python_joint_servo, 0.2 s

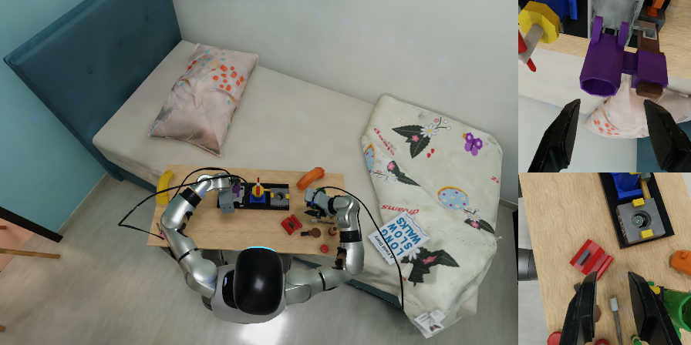R joints -58 -80 28 8 25 28 89, 293 -192 256, 20 62 -76, 97 -23 6, 29. L joints -84 55 -54 15 25 -43 -71, 367 108 282, 47 -7 -88, -10 99 -13, 59. Camera -105 -14 1226, 48 1 -87, 6 -100 2
right.servo_j([-1.005, -1.405, 0.497, 0.148, 0.436, 0.485, 1.549])
right.gripper.move(0.029)
left.servo_j([-1.460, 0.955, -0.937, 0.255, 0.441, -0.750, -1.235])
left.gripper.move(0.059)

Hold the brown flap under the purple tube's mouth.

right.servo_j([-1.260, -1.376, 0.935, -0.031, 0.204, 0.515, 1.606])
right.gripper.move(0.028)
left.servo_j([-1.339, 1.072, -0.838, 0.392, 0.100, -0.756, -1.194])
left.gripper.move(0.060)
